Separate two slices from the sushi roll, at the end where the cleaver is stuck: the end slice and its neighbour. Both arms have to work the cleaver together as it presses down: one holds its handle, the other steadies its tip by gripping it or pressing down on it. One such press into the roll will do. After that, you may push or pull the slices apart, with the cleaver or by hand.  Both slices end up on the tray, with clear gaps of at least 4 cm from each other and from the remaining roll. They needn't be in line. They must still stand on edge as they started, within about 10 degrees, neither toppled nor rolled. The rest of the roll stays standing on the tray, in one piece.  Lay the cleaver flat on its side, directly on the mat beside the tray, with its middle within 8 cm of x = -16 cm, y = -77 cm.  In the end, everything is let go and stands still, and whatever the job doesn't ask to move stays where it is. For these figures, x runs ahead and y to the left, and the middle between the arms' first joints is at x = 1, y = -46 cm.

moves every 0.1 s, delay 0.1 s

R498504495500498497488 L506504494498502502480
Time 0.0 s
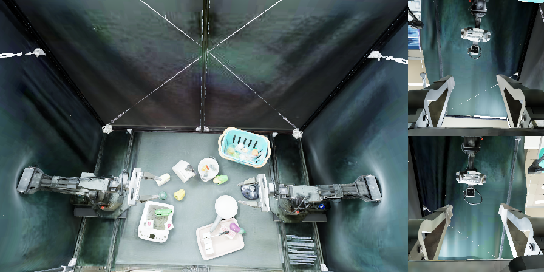C564 R542735301400502499501503400061 L461731305600498497503506600062

R496508490499496494488 L511510487497504503480
R493514481498493489493 L520516477495505506489
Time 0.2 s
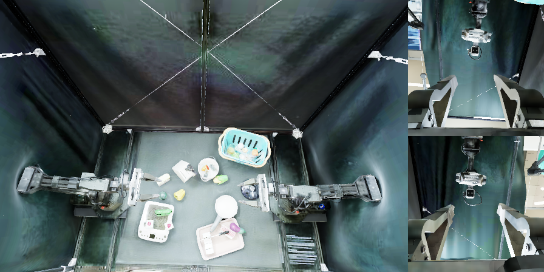C564 R541737300400506498502504400051 L463733303600500495505509600043

R491516475498492486500 L527519470494506508500
R489519470498491482500 L532523464493504510500
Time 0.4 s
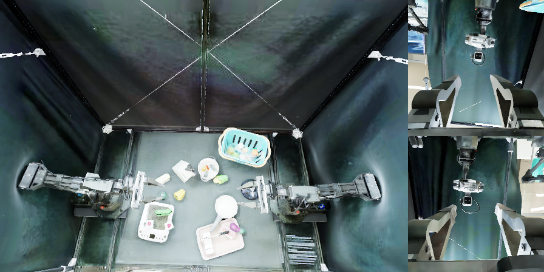C564 R540742297401515494507502400050 L467738298599506491508511599042

R488523468498490480500 L535523463494502511500
R487526467500491478500 L536527462496499512500
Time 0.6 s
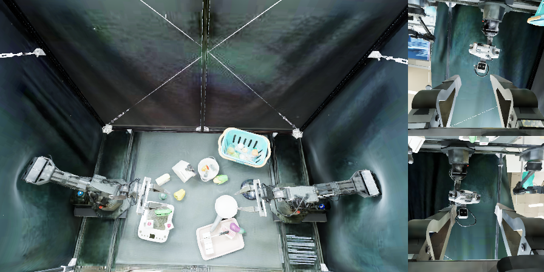C564 R538747291405527488513500401050 L472743291598513488510515598042

R487528467501491477500 L537529462498497513500
R488532467502492475500 L537532462500494513500
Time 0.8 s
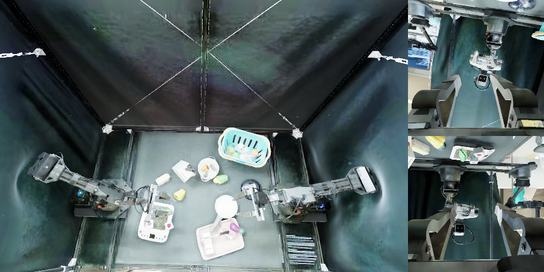C564 R536753286411542483518499402050 L479750284597522489507516598042

R488534467503493475500 L537535462502492514500
R488537467505494475500 L537538462504490514500
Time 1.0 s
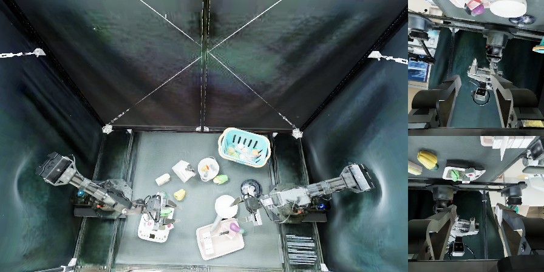C564 R535760281420556481522497402050 L485757277595532494502514599042

R488539467506495474500 L537541462505488515500
R488539468507495476500 L534541464505487515500
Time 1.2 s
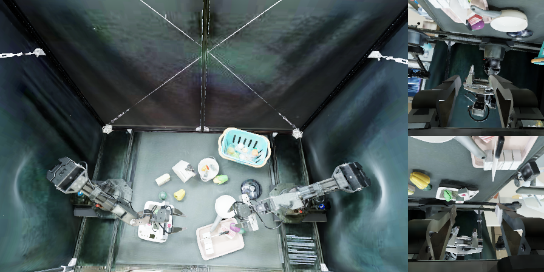C564 R533769276431570481524497403050 L491766271591541501494509599042

R489538470508496477500 L532540466504487514500
R490533474507497481500 L528535470502488512500
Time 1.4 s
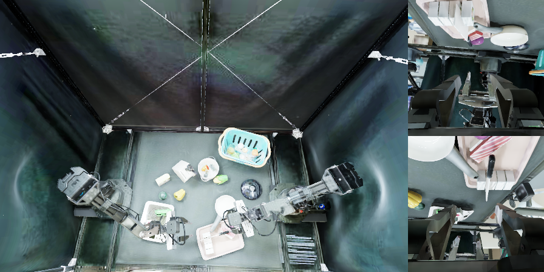C564 R532777271444581483526499404050 L496775264586550510486504599042

R491528477506498484500 L525529474500489510500
R491520481505498489500 L521519480499491508500
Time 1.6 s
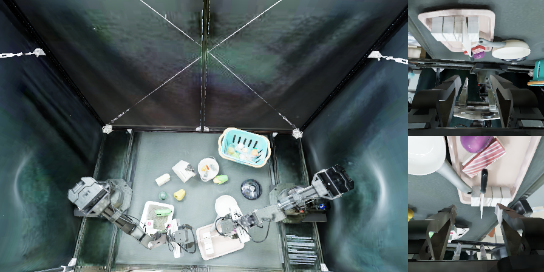C564 R531784267454588487528500404050 L500783260581557517479501598042

R492514485504499492500 L518513483498493506500
R493506488502499496500 L513504488498495503500
